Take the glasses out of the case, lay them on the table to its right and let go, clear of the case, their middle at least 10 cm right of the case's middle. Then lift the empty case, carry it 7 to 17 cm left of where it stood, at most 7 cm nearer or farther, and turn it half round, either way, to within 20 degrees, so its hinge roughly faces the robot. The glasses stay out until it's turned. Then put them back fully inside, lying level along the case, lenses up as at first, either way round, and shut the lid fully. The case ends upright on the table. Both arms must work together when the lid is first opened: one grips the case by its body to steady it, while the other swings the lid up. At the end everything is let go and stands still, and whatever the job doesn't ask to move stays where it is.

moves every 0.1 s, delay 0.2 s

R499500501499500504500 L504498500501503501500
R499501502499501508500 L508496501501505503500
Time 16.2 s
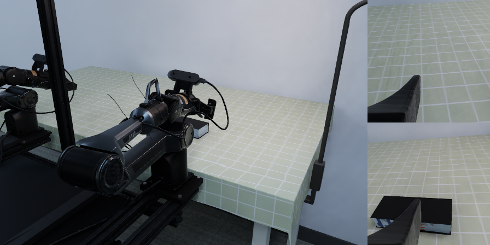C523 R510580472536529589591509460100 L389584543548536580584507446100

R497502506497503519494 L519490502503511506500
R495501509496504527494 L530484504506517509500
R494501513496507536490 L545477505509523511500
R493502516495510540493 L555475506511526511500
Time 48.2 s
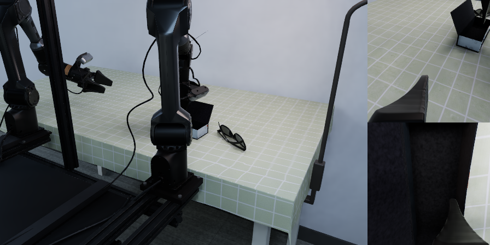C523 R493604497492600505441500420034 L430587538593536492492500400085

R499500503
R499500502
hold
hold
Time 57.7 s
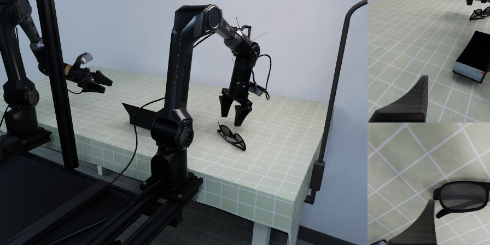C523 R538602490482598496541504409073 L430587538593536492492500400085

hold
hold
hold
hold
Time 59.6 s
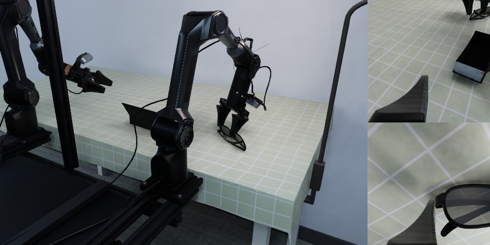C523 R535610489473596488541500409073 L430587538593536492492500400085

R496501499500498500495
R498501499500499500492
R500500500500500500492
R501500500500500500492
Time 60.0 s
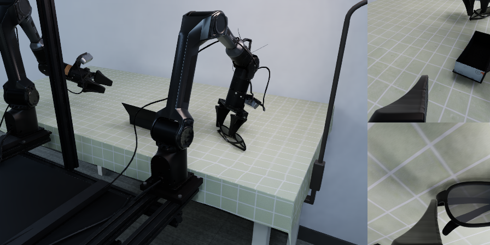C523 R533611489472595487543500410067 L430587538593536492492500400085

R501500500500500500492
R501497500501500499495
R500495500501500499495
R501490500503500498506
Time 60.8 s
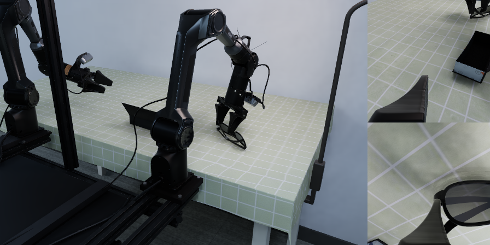C523 R533608489475596490543502410060 L430587538593536492492500400085

R501496500
R501498500501501499506
R502498500
R502498500500501499506
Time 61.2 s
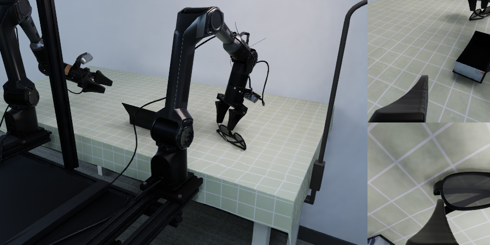C523 R533606489475596491544502410056 L430587538593536492492500400085

R502498501
R502498501501501499506
R502498501
R502499501501501499506
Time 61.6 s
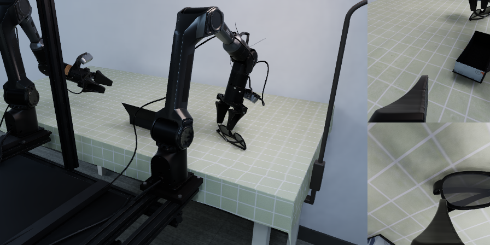C523 R533606489475596491544502410052 L430587538593536492492500400085

hold
R502500500500501500506
hold
R501500500500501500506
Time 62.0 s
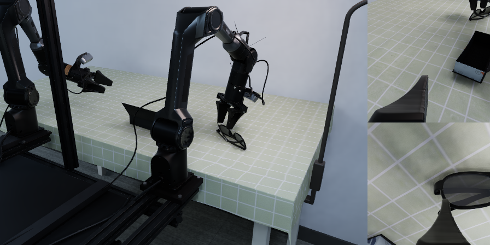C523 R533606489476597492543503410048 L430587538593536492492500400085

hold
R500500500500500500506
hold
R500500500500500500506
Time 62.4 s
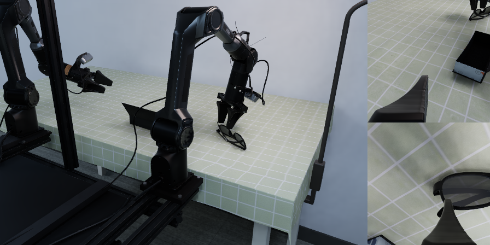C523 R533606489476597492543503410043 L430587538593536492492500400085

hold
R500500500500500500506
hold
R500500500500500500506
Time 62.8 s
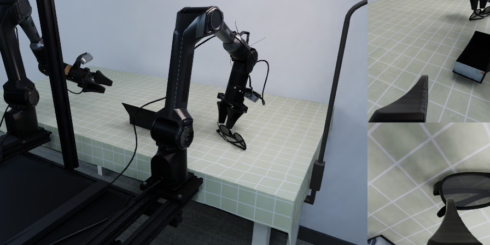C523 R533606489476597492543503410039 L430587538593536492492500400085

hold
R500500500500500500506
hold
R500500500500500500506
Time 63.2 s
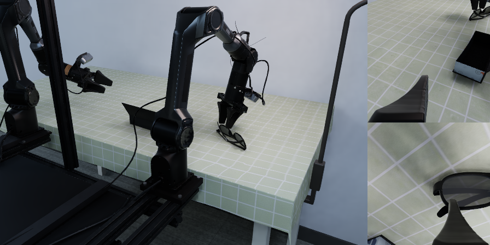C523 R533606489476597492543503410034 L430587538593536492492500400085

hold
R500500500500500500506
hold
R500500500500500500506
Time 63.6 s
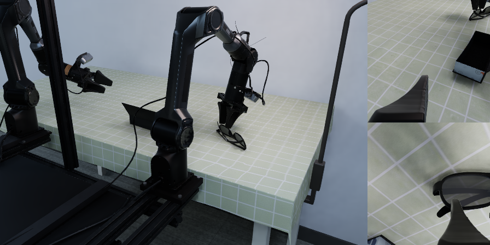C523 R533606489476597492543503410030 L430587538593536492492500400085

hold
R500500500500500500506
hold
R500500500500500500506
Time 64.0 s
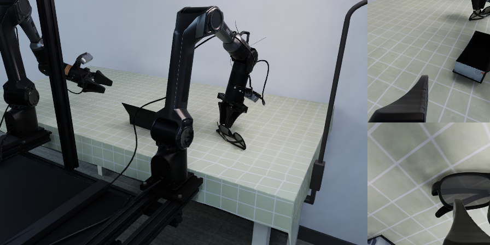C523 R533606489476597492543503410025 L430587538593536492492500400085

hold
R500500500500500500506
hold
R500500500500500500506
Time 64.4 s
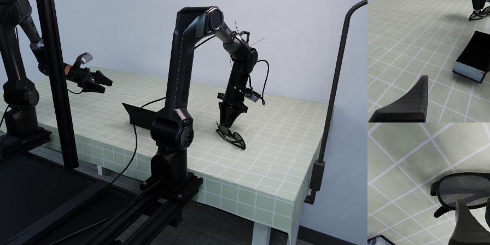C523 R533606489476597492543503410020 L430587538593536492492500400085

hold
R499500500500500500506
hold
R499500500500500500506
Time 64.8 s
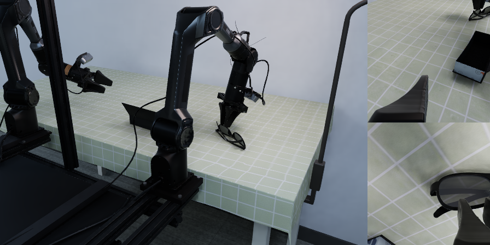C523 R533606489476597492543503410016 L430587538593536492492500400085

hold
R500500500500500500506
hold
R500500500500500500506
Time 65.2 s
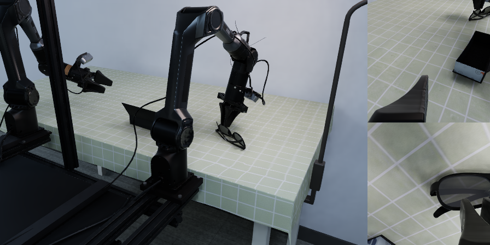C523 R533606489476597492542503410011 L430587538593536492492500400085

hold
R500501500500500500506
hold
R500500500500500500506
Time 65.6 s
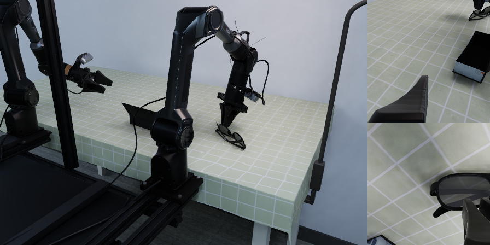C523 R533606489476597492542503410007 L430587538593536492492500400085

hold
R500500500500500500506
hold
R500500500500500500506
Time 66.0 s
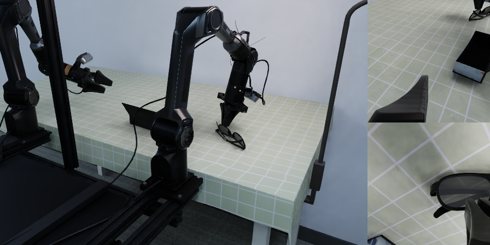C523 R533606489476597492542503410003 L430587538593536492492500400085

hold
R499501500499500500506
hold
R500498500500500499540
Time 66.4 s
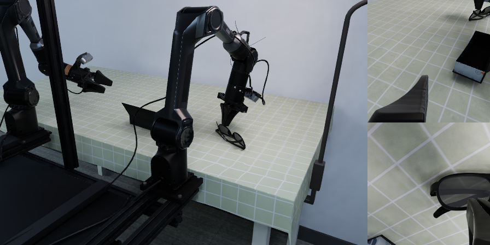C523 R533606489476597492542503409000 L430587538593536492492500400085

R499496500501499499540
R498493503498496494540
R497491505495493489540
R495494508491489481534
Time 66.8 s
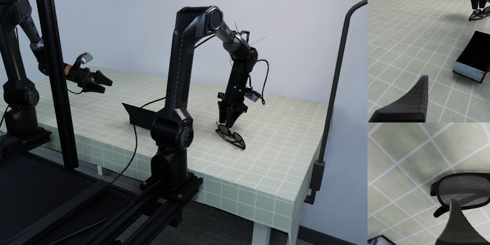C523 R533605489477597492542502409045 L430587538593536492492500400085

R496497510489487475517
R499501509491488477500
R503505507494490480500
R504506502496495488500
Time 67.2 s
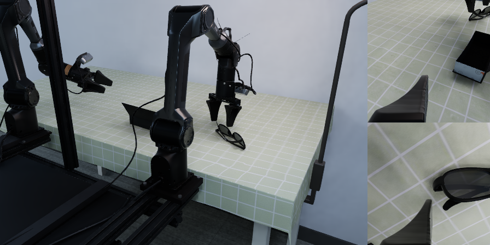C523 R531605491496598480551485416078 L430587538593536492492500400085

R504507499498498494500
R503506498
R502505498
R501504498
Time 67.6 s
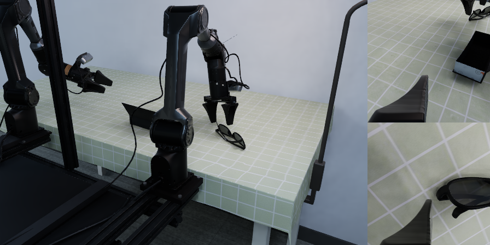C523 R531606493511597478554476419078 L430587538593536492492500400085

R501503498
R502503498
R502502498
R501502499
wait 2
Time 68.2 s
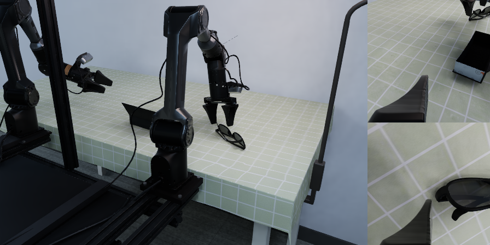C523 R532606492511597477554475420078 L430587538593536492492500400085

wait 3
R500502500
R500504500
R501509499
R501512498
R501513498
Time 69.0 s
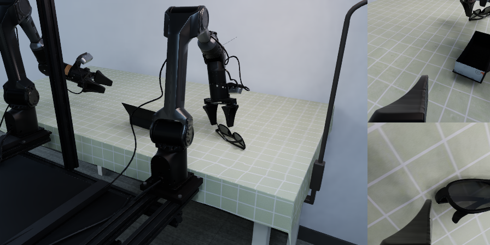C523 R532608492511597476554474420078 L430587538593536492492500400085

R502512498
R502508498
R502506498
R502503499
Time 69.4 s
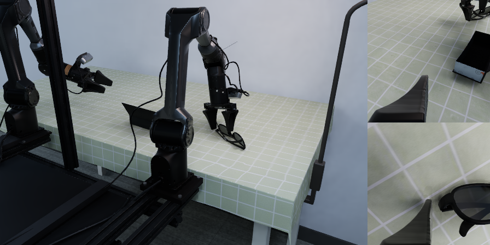C523 R532612492511597477555474420078 L430587538593536492492500400085

R502501499
R502500499
R502500499
R502500499500501500495
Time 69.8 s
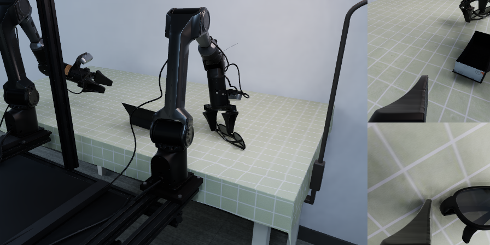C523 R532613491511597477555474420078 L430587538593536492492500400085

R502500499500501500495
R501500499500500500490
R501500499500500500490
R500500499500500500490
R500500499500500500495
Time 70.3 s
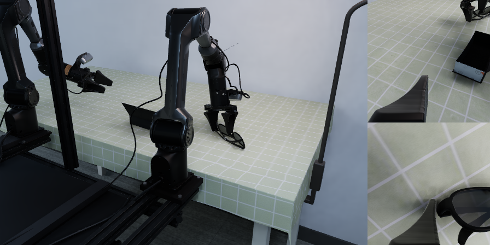C523 R532613491511597477554474420071 L430587538593536492492500400085

R500500499500500500495
R500500500500500500495
R500499499500500500505
hold
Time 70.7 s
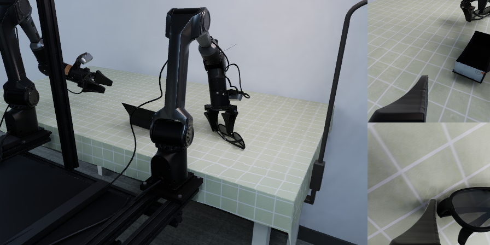C523 R532612491511597477554474420071 L430587538593536492492500400085

R500497500
R500495500
R500495500
R500495500
R500495500
R499495500
R499496500
R499497500
R499498500
hold
R500499502
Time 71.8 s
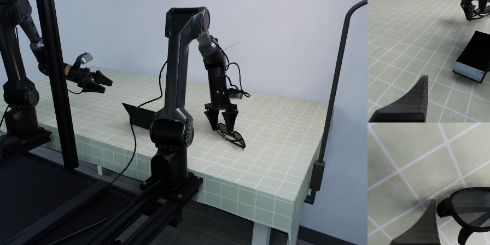C523 R532612491511597477554474420071 L430587538593536492492500400085

R500499502
R500499502
R500500502
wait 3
R497498500501493498500
R495495500502487496500
R491494498505471493500
R489495496507458491500
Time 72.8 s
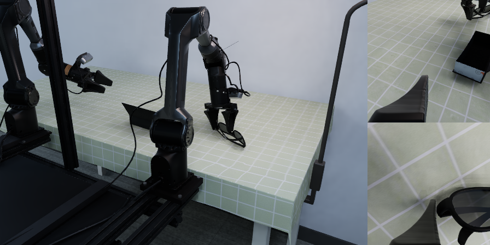C523 R532611491513597477556474421071 L430587538593536492492500400085

R490497495511447490500
R492498494514441490500
R496499495517447491500
R498500498519455492500
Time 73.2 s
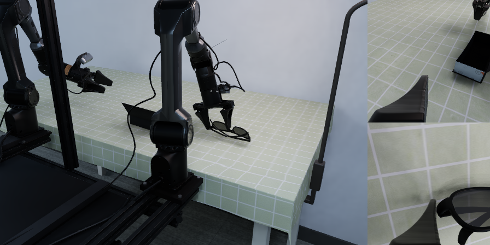C523 R529608488528596499586474457071 L430587538593536492492500400085

R503500502522471493500
R504499505525482494500
R505499509527495496500
R506498511528501496500
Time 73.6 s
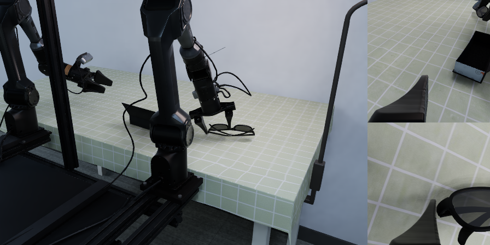C523 R529609486530592527595473488071 L430587538593536492492500400085

R506497513527507496500
R507497513526509495500
R509498511523511495500
R508499510521510496500
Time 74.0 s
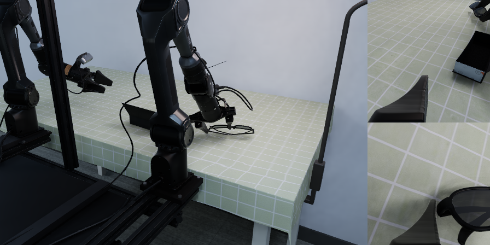C523 R530609490534577554594474478071 L430587538593536492492500400085

R507499510520509495500
R507499510519509495500
R506499509517509496500
R506500508516509496500
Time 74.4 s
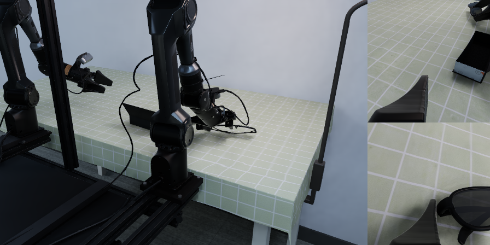C523 R532610494542564565590476465071 L430587538593536492492500400085

R505501505512507497500
R505501503509506497500
R503503500505504498500
R502505498502502499500
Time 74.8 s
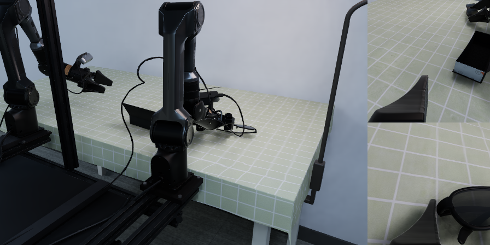C523 R533610497548554569587478456071 L430587538593536492492500400085

R501505497
R501503497
R501501498
R501500498
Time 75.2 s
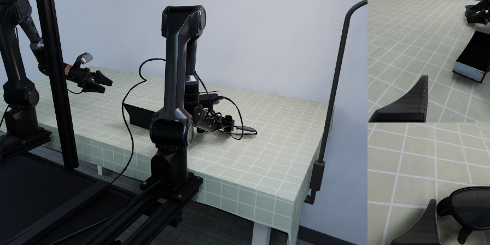C523 R534612497550553569586478454071 L430587538593536492492500400085

R501500498
R501500498
R501500497501501500514
R500500497500501500510
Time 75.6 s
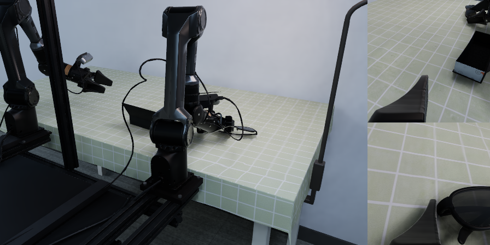C523 R534612497550552569586478454071 L430587538593536492492500400085

R500500498500501500505
hold
hold
hold
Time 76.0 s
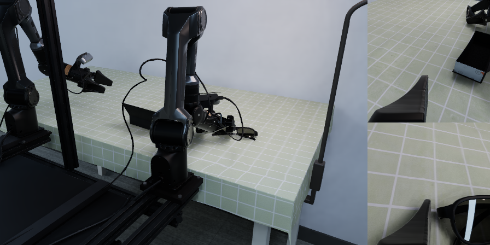C523 R534612498550551569586478454081 L430587538593536492492500400085

R498498496
R496496494
R492491490501499500500
R490487489
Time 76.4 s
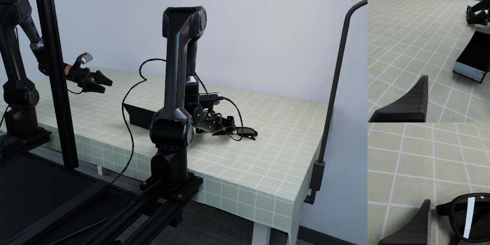C523 R534612496551552569586478453081 L430587538593536492492500400085

R490484488503498500500
R490483488503498501500
R493481491503499502500
R495480495504500504500
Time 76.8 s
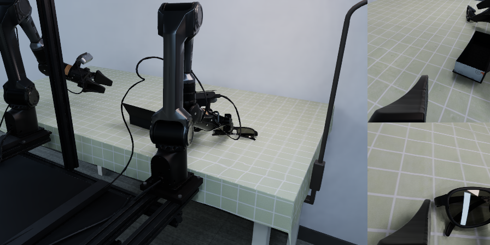C523 R531607492550549571586479454081 L430587538593536492492500400085

R501484498505507512495
R505489500507512520495
R511492502508519530490
R515492503509524536490
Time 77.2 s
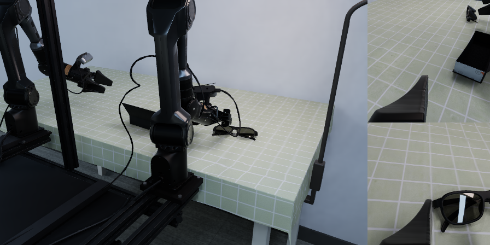C523 R529602490549550572586487450078 L430587538593536492492500400085

R515493504507527540490
R514495503505528540490
R513497502501530541490
R513498501498531541490
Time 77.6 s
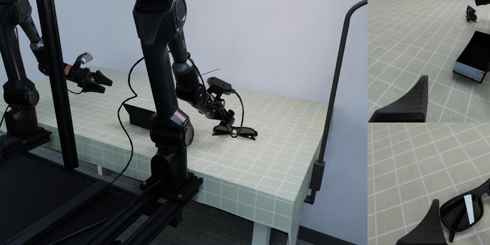C523 R534600491545564562561528426061 L430587538593536492492500400085

R512500501494532541490
R512504499490533542490
R511508497486532539493
R510509495484530536500
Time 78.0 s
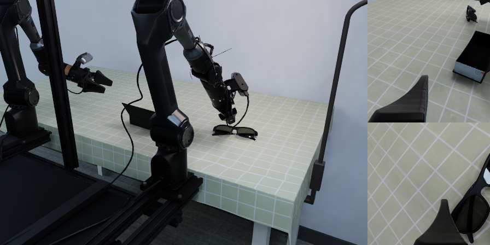C523 R538600493531584545513543411046 L430587538593536492492500400085

R507507495486524528500
R505505494488518521500
R503502495492510512500
R502499495495504506500
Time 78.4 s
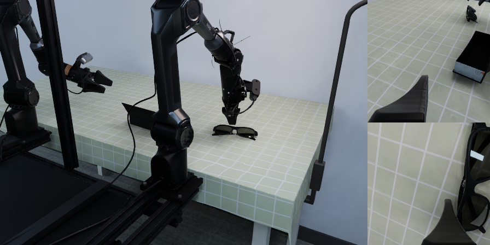C523 R540602493510596526473528408044 L430587538593536492492500400085

R502498496497501502500
R502497496
R502497497
R502497497
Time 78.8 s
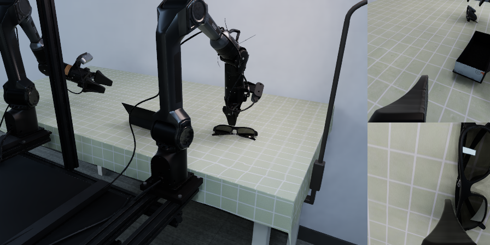C523 R540603493507597523468524408044 L430587538593536492492500400085

R502498498
R501499498
hold
hold
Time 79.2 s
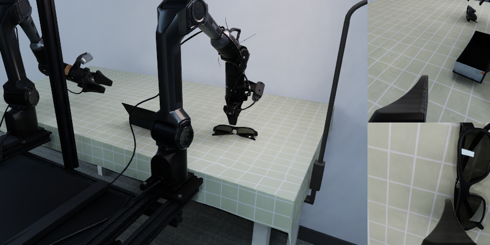C523 R541602492507597522469523408044 L430587538593536492492500400085

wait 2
R500503501
R500506502
R500514504
R500522505
R499526505
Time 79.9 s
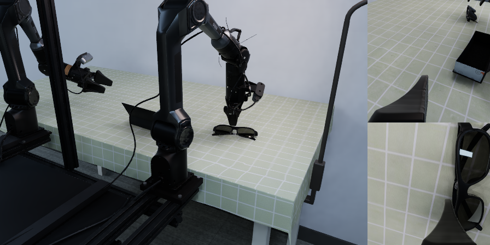C523 R541604492506598521468522408044 L430587538593536492492500400085

R498527503
R497521503
R497516503
R497509503
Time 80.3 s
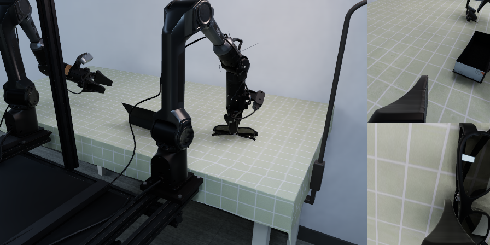C523 R542610492507598520468521408044 L430587538593536492492500400085

R496505503
R496503502
R496503502
R496503502501498500495
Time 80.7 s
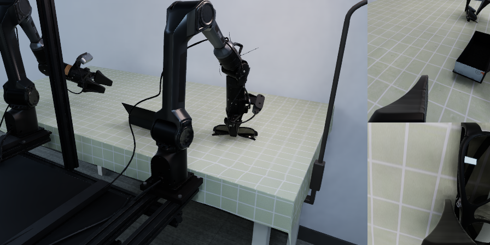C523 R542613492507598520468522408044 L430587538593536492492500400085

R496503502501498500495
R497502501501499500490
R498501501501500500490
R499498501500500500490
R500496500500500500490
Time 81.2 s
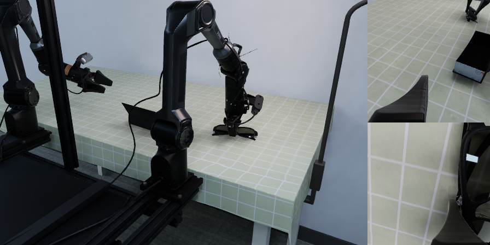C523 R541614493506597521469522408031 L430587538593536492492500400085

R500485500500500500490
R500475500500500500490
R495467504500493499495
R491464507500487498495
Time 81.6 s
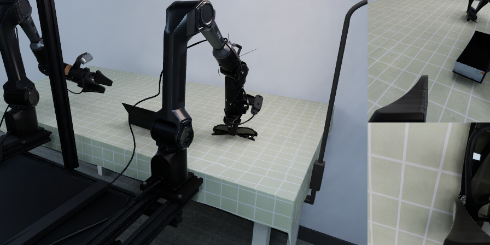C523 R541613493506597522469523408025 L430587538593536492492500400085

R476470516500468496495
R463477523499452495505
R453485527500441494500
R449488527501437494500
